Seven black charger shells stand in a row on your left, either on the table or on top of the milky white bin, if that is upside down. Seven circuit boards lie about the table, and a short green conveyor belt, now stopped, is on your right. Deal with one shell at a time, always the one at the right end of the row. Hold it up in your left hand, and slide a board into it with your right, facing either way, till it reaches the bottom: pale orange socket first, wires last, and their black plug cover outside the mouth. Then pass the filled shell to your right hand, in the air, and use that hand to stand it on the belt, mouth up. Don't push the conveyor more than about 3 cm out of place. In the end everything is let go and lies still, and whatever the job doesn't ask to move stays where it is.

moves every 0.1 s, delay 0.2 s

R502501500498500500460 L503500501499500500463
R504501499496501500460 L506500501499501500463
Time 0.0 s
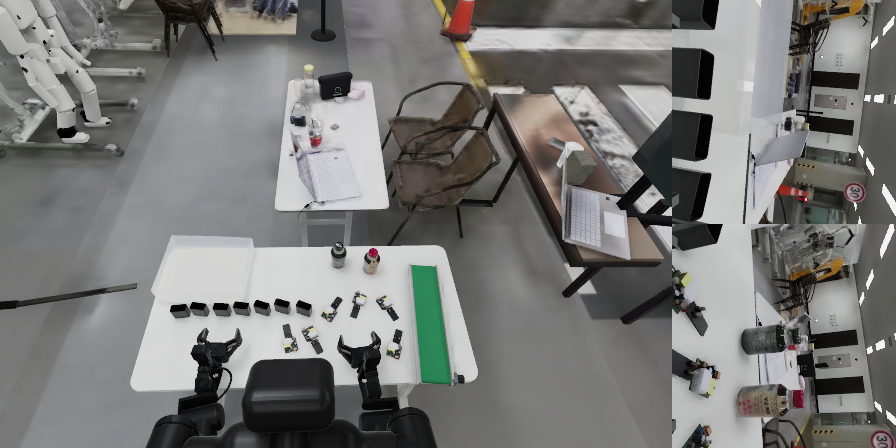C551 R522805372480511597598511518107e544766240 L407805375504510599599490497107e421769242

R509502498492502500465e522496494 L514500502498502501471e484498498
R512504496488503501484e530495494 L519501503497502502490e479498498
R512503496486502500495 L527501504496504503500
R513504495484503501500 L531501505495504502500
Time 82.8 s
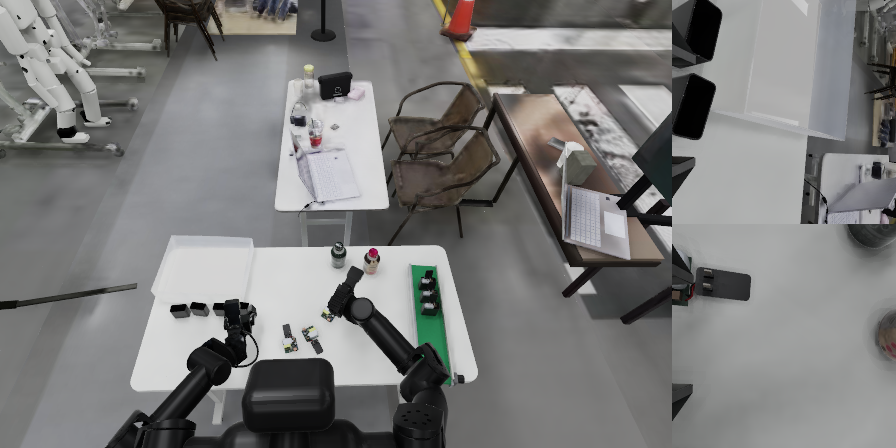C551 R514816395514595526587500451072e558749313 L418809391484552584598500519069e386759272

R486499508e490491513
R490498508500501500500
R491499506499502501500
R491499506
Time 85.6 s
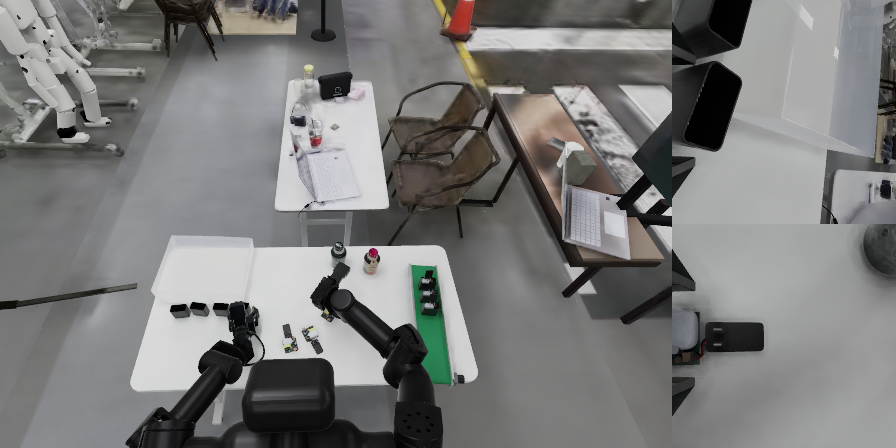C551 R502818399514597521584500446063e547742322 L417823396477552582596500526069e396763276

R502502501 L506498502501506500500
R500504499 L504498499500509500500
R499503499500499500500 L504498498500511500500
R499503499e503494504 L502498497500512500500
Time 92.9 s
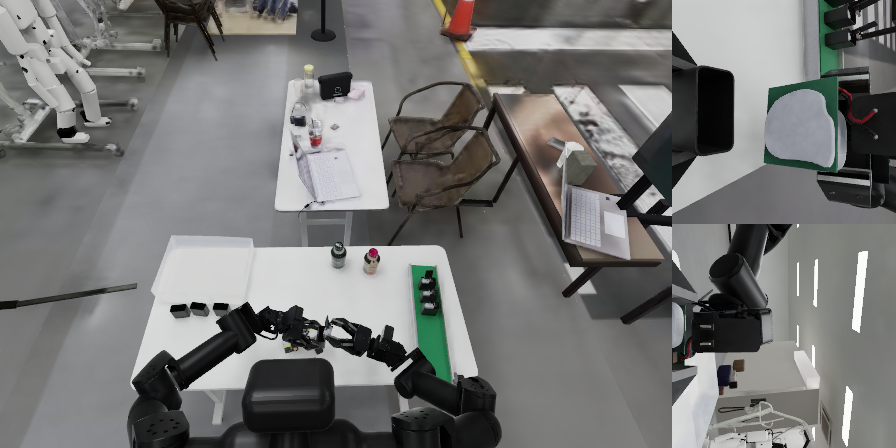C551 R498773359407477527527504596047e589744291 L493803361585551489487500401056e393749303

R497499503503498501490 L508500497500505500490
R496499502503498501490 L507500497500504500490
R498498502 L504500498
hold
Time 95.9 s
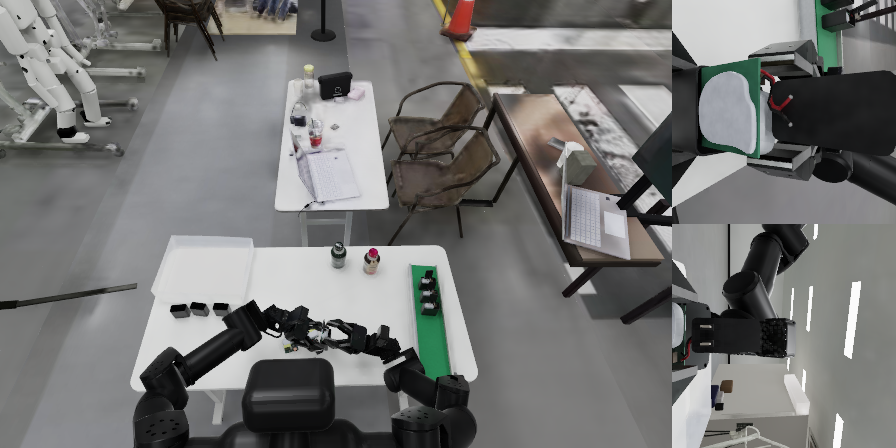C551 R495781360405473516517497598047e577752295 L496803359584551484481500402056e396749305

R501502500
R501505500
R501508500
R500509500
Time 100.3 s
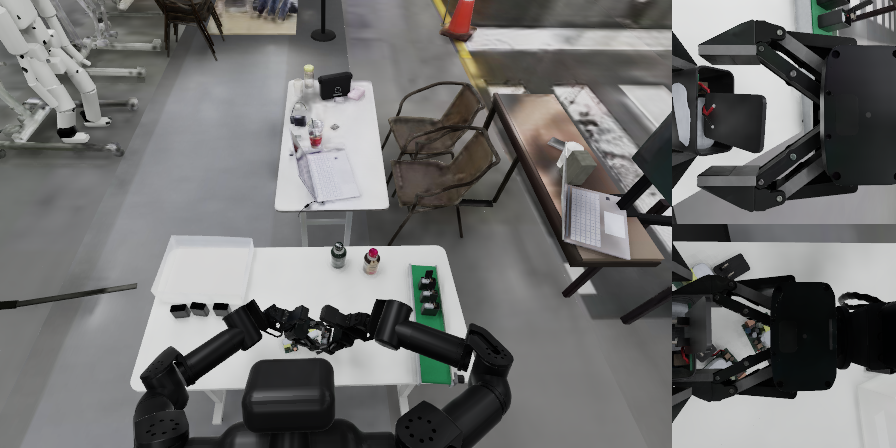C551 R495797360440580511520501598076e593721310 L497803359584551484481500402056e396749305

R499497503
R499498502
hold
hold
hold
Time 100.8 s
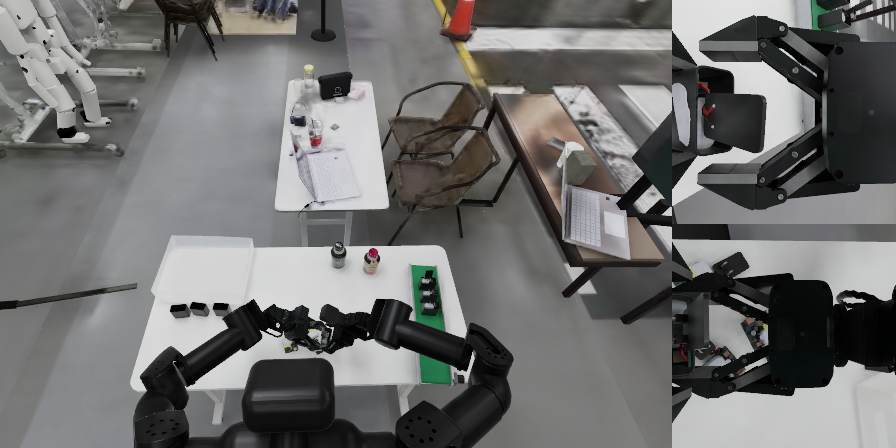C551 R494796360440579512520500598076e593721310 L497803359584551484481500402056e396749305

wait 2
R500500500500500500460
R500500500500500500460
R500500500500500500460
R500500500499500500460
R500500500499500500460
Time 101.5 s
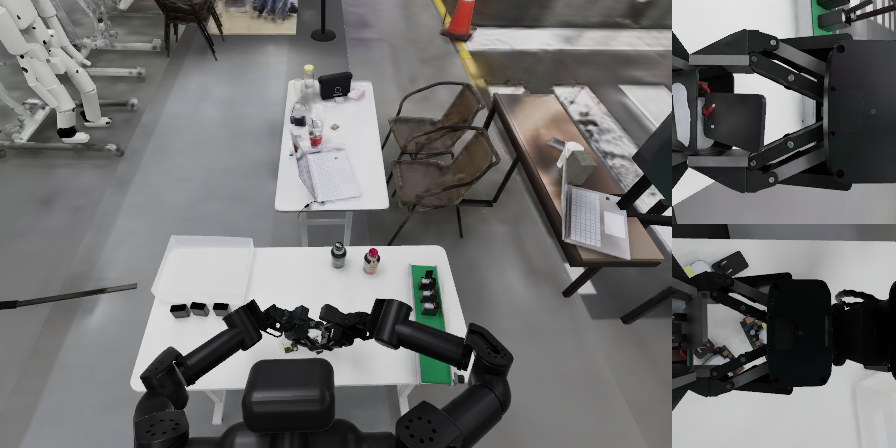C551 R494796360441579512520500598056e593721310 L497803359584551484481500402056e396749305

R500500500500500500460
hold
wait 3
L499499500500500500516
L498498500500500500516
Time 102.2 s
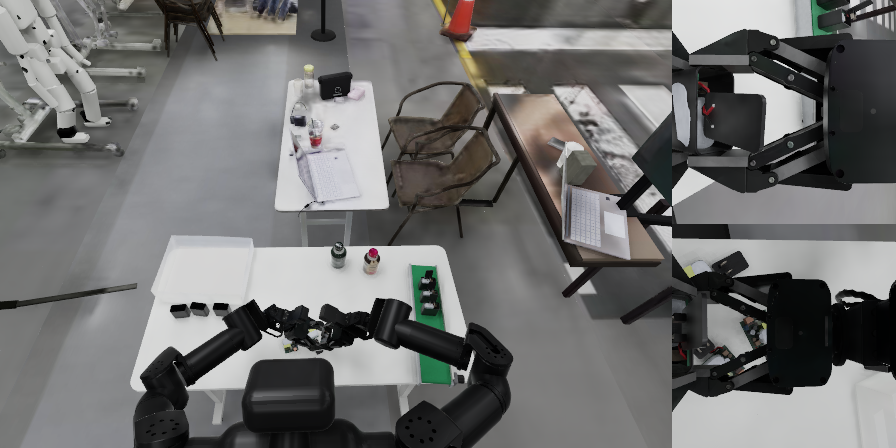C551 R494796360441580512520500598056e593721310 L497803359584551484481500402056e396749305

R504500499 L492495502500500500514
R509500498 L487493503
R518500498500502500490 L478490507500497501500
R524500499500505500490 L473489508500495501500
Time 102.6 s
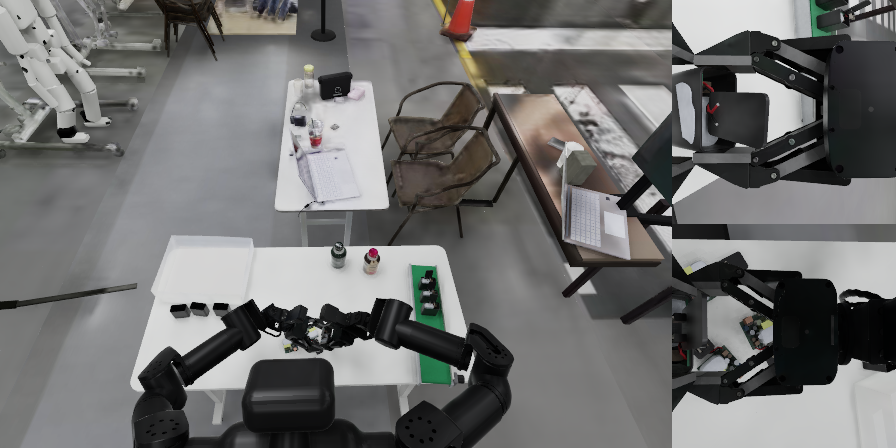C551 R496795360440579512520500598056e595720309 L494801360584551484481500402070e394748304

R530501501499509500490 L469493510500492500500
R533501502499511500490 L470498509500489500500
R536502504500513500490 L469503508499486500500
R536502505500514500490 L469504508499484500500
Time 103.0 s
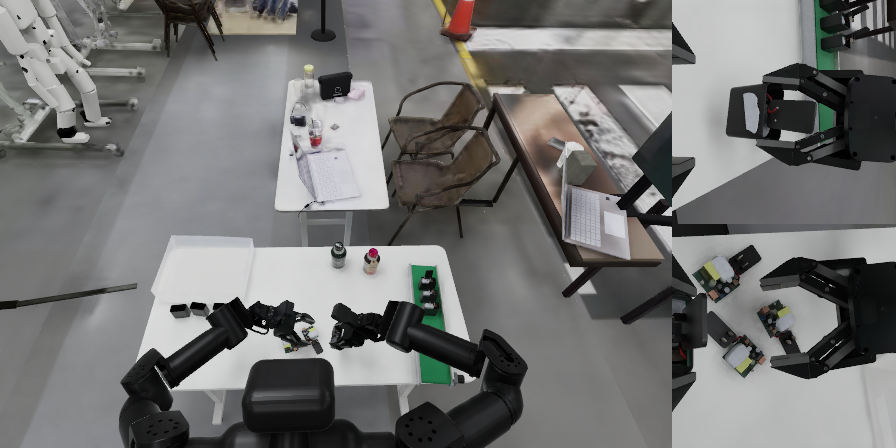C551 R507795362442579518531500595056e600717303 L483798364585552494493501400070e385745300

R535503505500514499490 L468506508499483500500
R535503506500514499490 L468506507499484500500
R535502506500515500490 L468506507499484500500
R536502506500515500490 L468506508499483501500
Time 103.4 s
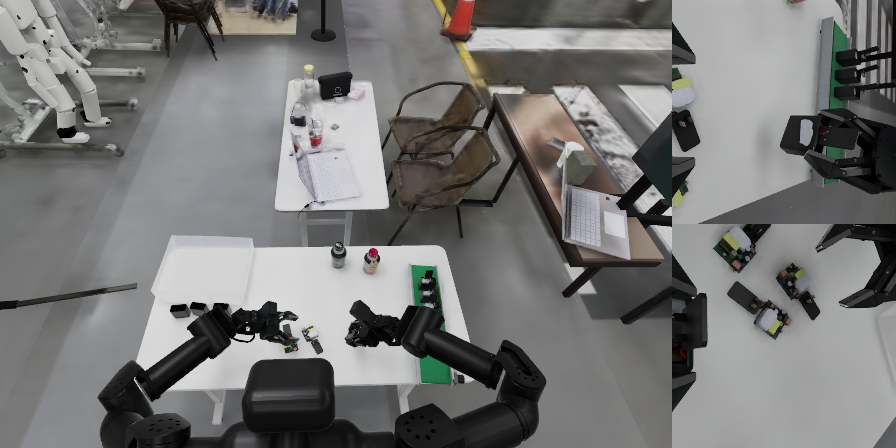C551 R520795365447579530549500587056e605714295 L470799368585551515517501401070e377744292

R536503506499515500490 L468506507499483501500
R536504506499515499490 L469506507499484500500e488500478
R537503506500515499490 L468506507499484500500e490500478
R537503506500514500490 L469506507499483500500
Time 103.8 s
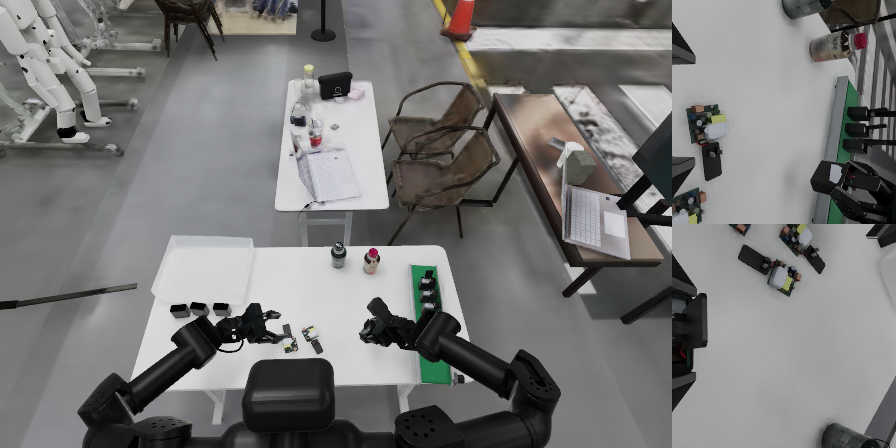C551 R534795369454579541567500574056e609711289 L457801372578551535540501408070e371742284

R537503506500515499490 L469506507499484500500
R537503506500515499490 L469506507499484500500
R536503505500514500490 L468506508499484500500
R537503505500515500490 L469506507499484500500
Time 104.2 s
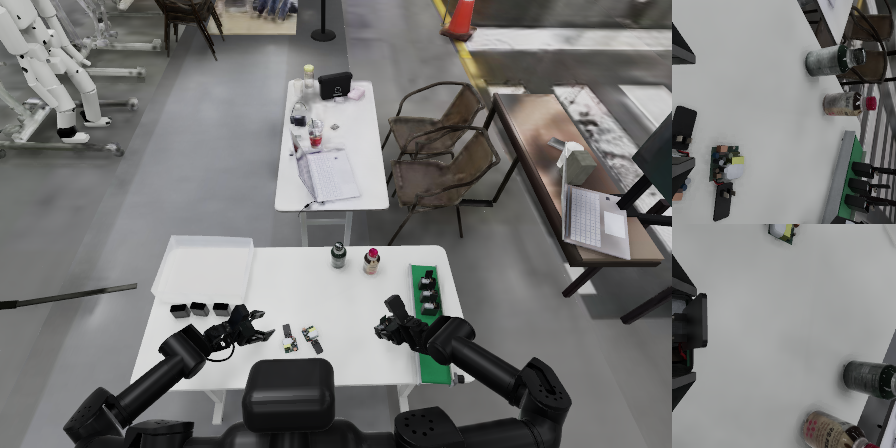C551 R548795372464578551581500558056e611708284 L444803376567551553562501421070e367741277

R537503505499515499490 L469505508500483500500
R537503506499515499490 L470505507500483500500
R536502507500515500490 L470506507499484499500
R537503505500514500490 L470505507499484499500
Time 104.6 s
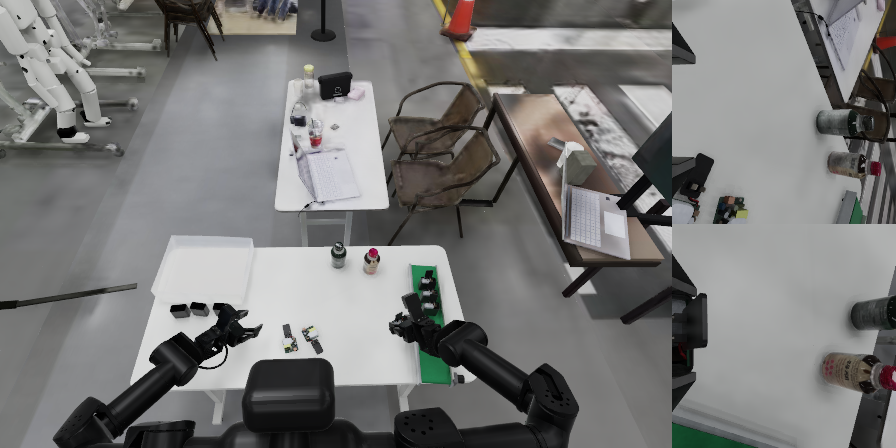C551 R562796376476578557592500539056e612706281 L431804379552551568579501439070e365740272

R537503505500514499490 L468506509499484500500
R537503505500515499490 L468506508499484500500
R535505505500515499490 L468506509500483500500e504507490
R535507504499514499490 L471506508500484500500e506510491
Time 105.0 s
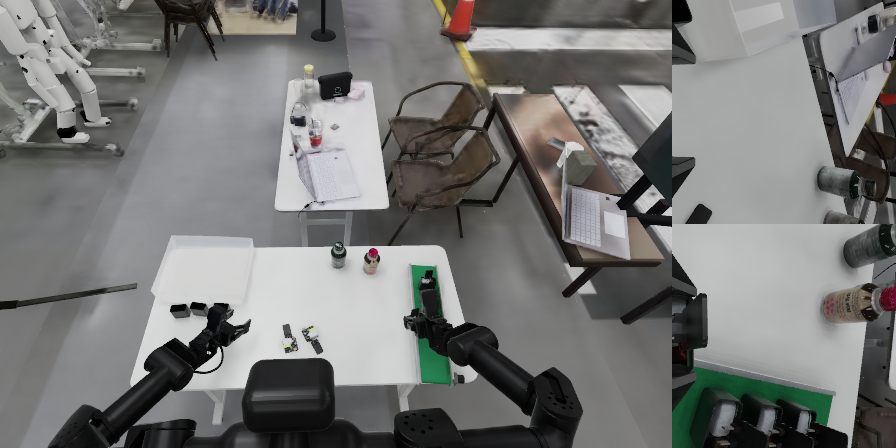C551 R576796380488578562598500519056e612705280 L418806383535552578591500460070e365741269

R521507501499508500490 L483505503499490499500
R516508501500507500490 L485504503499492499500
R517510501499508500490 L482504505499490500500
R518510500499508500490 L483504505499491500500
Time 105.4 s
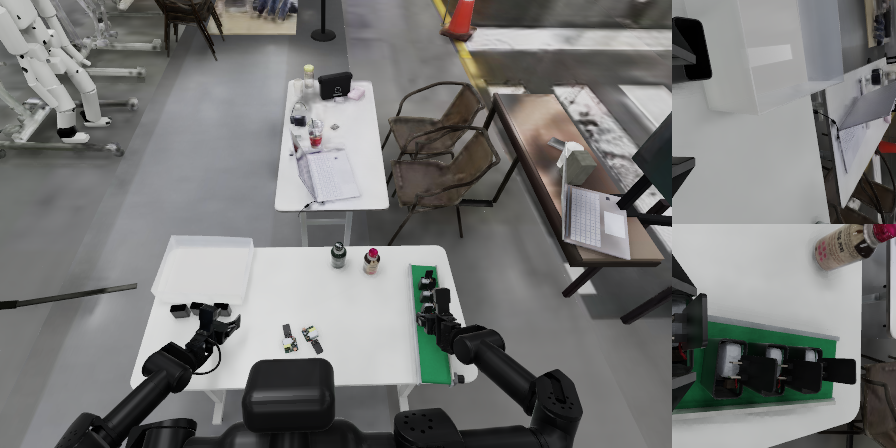C551 R586797382498578563600500503056e612705280 L409807385521551583597500476070e367743266

R513507500500506500490 L489504503500494500500
R506510499 L490504502500494500500
R502513498 L491503502500495499500
R500512498 L492502502500496499500
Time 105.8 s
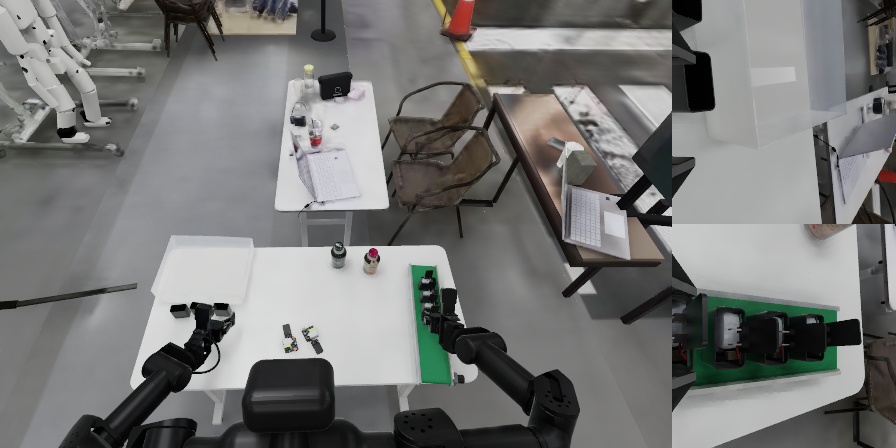C551 R592800383503578563600500495056e612707281 L403808387510551585599501488070e368744266

R501511498 L492502502499496500500
R501510498e498509499 L493502502499496500500
R501511497e498509499 L493502502500496500500
R501511496 L494502502500496499500
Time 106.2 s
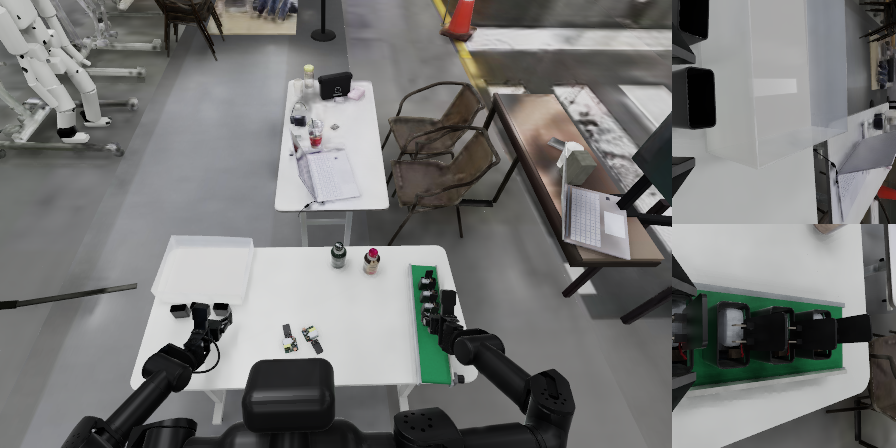C551 R592803384503577563600500495056e611708281 L400808387506552585600501493070e368745266

R500508497 L497502501
R500503500
R500502499
R500502499
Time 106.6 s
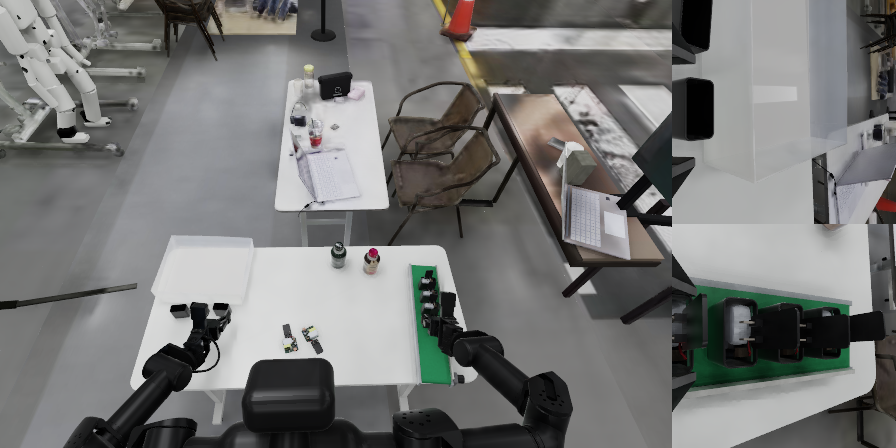C551 R592805383503578563600500495056e611710281 L398809388503551586600500496070e369746266

R500502499
R500502499
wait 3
R500501499499500500518
R500501499499500500518
R499495496500500500515
R499489495500500500505
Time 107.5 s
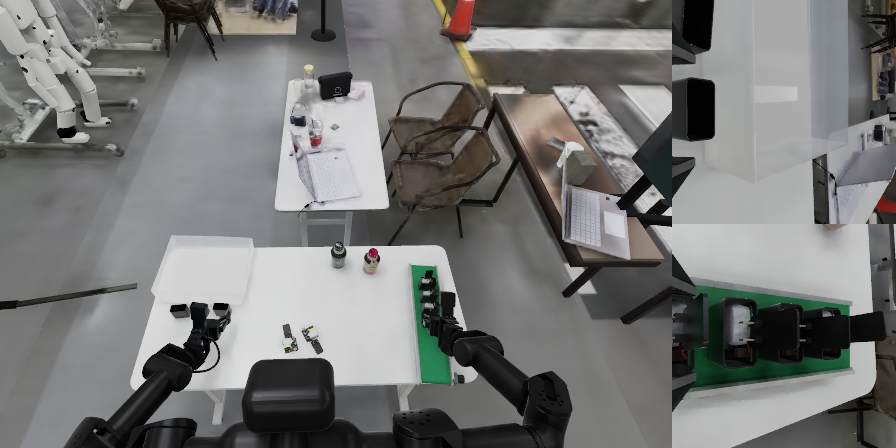C551 R592806383503578562600500495068e611709281 L398809388503551586600500496070e369746266

R500484488
R499479484
R496481482501496498500
R493487481501493496500
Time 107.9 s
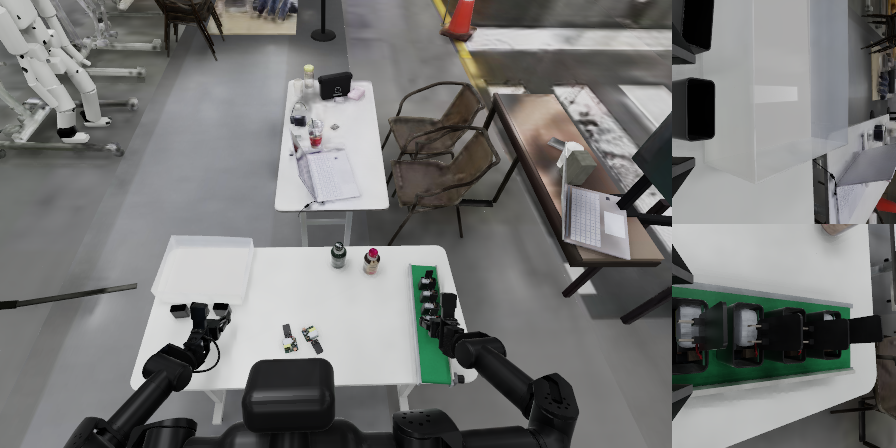C551 R592800378503578562600500495072e613706278 L398809388503551586600500496070e369746266

R487495483500490494500
R483499486501487493500
R481502489501485492500
R481504489501484491500
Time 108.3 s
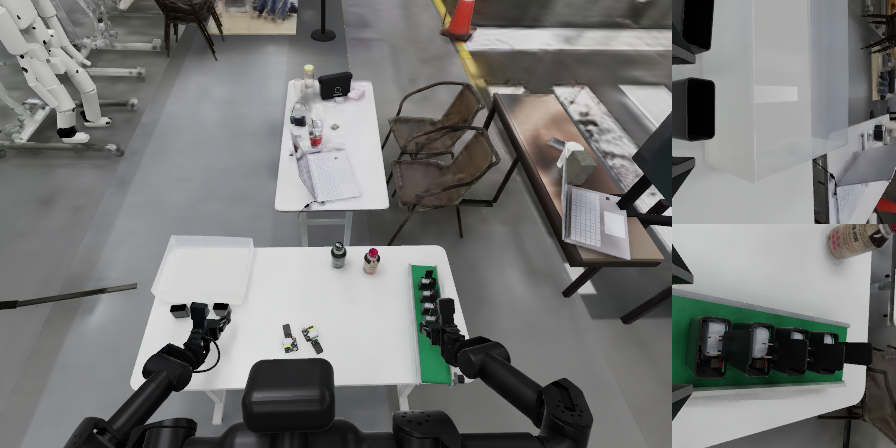C551 R587797373500576565599492509072e614700274 L398809388503551586600500496070e369746266

R479505491501483491500
R479505491501483492500
R478505492501483492500
R478505491501483491500
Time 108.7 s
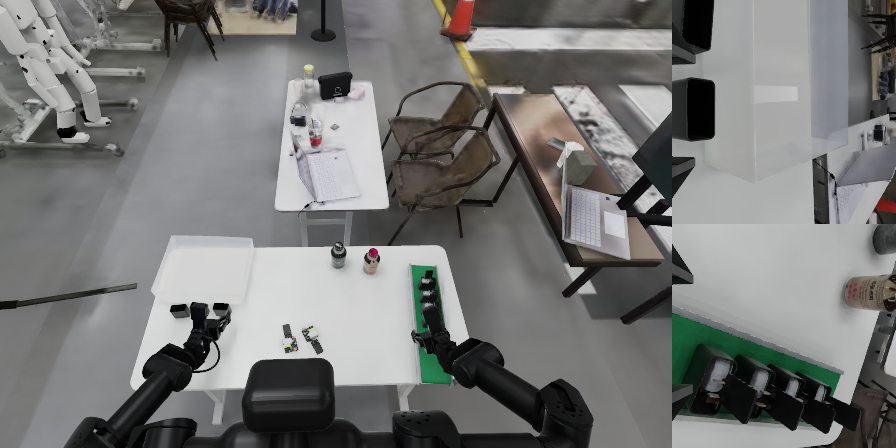C551 R580798369494575566592478533072e614700274 L398809388503551586600500496070e369746266

R478505492501483491500
R478505494501483491500
R477505496501483491500
R477504498501483492500
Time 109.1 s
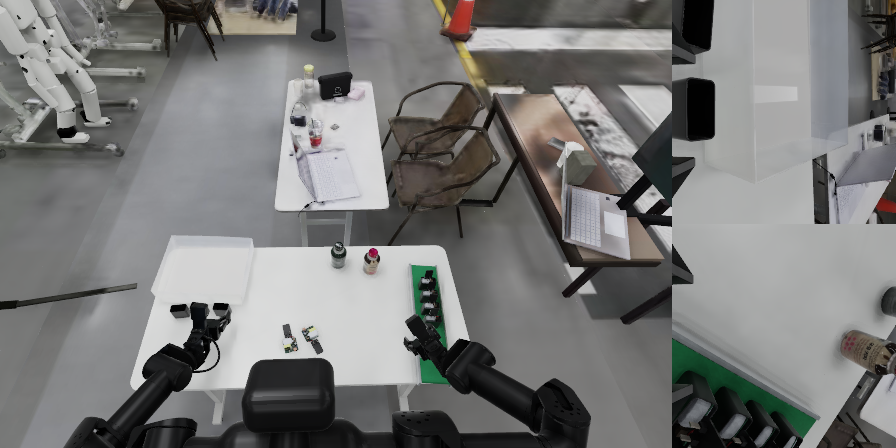C551 R571800366488574566577465553072e614702274 L398809388503551586600500496070e369746266

R477504500501483492500
R478504501501483491500
R477503502502483491500
R477501504503483492500
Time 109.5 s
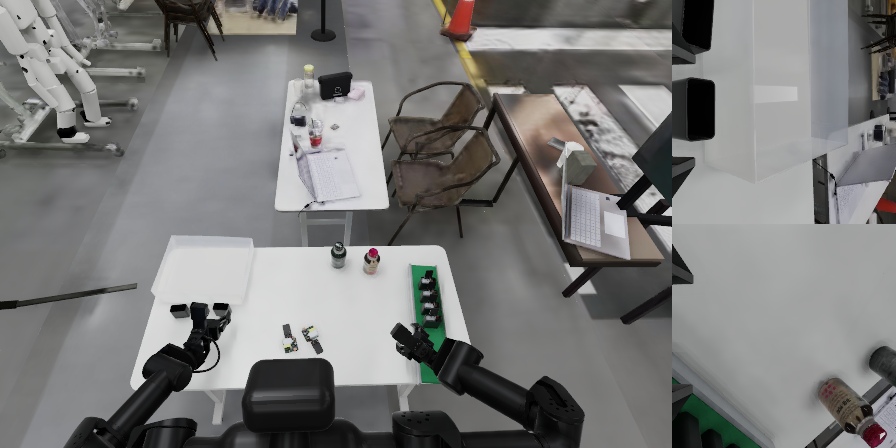C551 R563802365481575563555455570072e613705276 L398809388503551586600500496070e369746266

R477502504502483492500
R478502504502484491500
R477501504502484491500
R476501504502483492500
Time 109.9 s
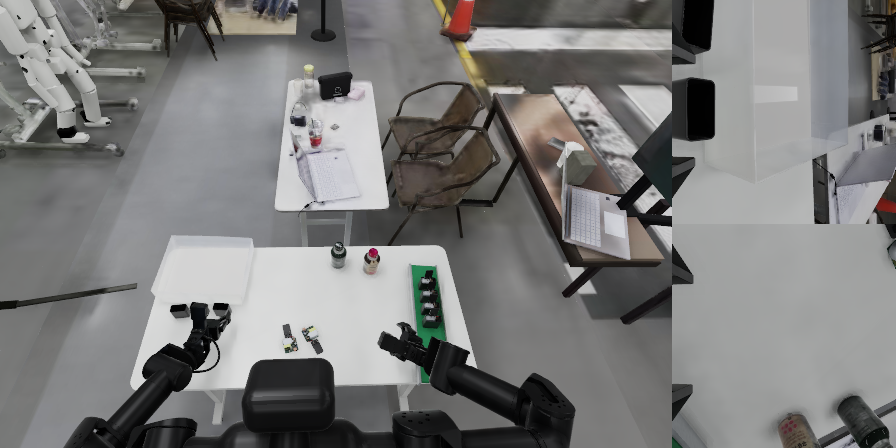C551 R554804366476576561530446579072e612710279 L398809388503551586600500496070e369746266

R477501504502483492500
R479502504502483491500
R479502505503483491500
R478502505503483491500e494514507
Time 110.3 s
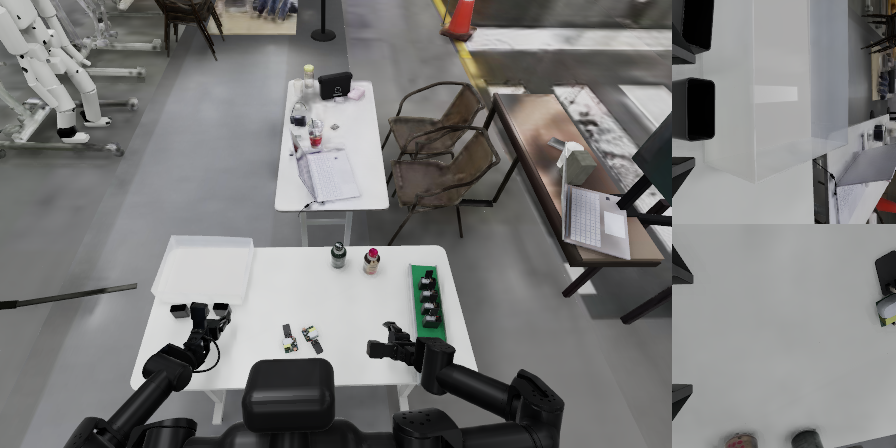C551 R543806366470578555498442581072e609715283 L398809388503551586600500496070e369746266

R479502505502484491500e494514507
R479504503501484492500
R479504503502484492500
R480502505503484491500
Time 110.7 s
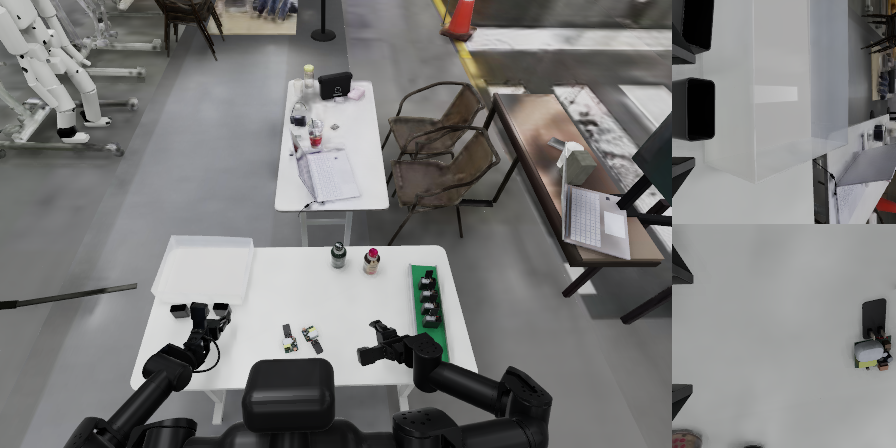C551 R536808366468580550473442577072e607719286 L398809388503551586600500496070e369746266

R479501505502483491500
R479501506502483491500
R479501507503483491500
R479501506503483492500
